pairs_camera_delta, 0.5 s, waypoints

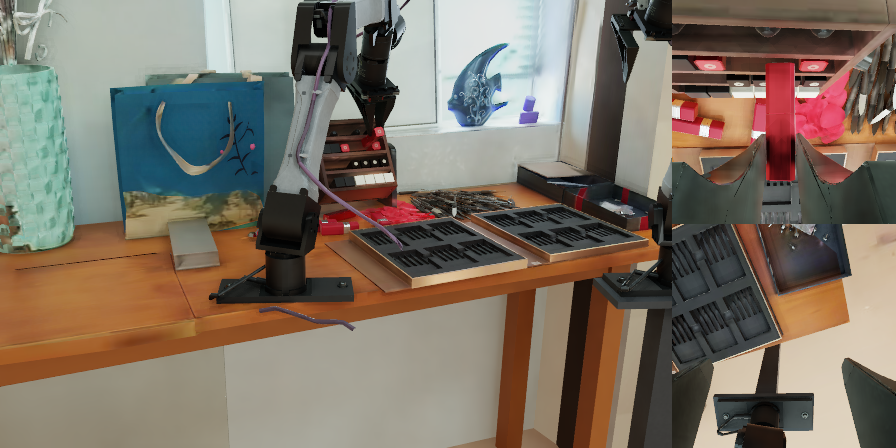R 575 -275 1288, -2 68 73, 100 0 2, 87. L 76 -196 1435, -10 78 62, 91 -17 37, 19. Camera 444, 0 -95 -31

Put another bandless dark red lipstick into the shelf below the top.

R: position x=+0 y=+0 z=+0 rotation rx=+0.1 ry=+0.0 rz=+0.0 | L: position x=-5 y=+5 z=+14 rotation rx=+0.0 ry=-0.1 rz=-0.1 grip=-3
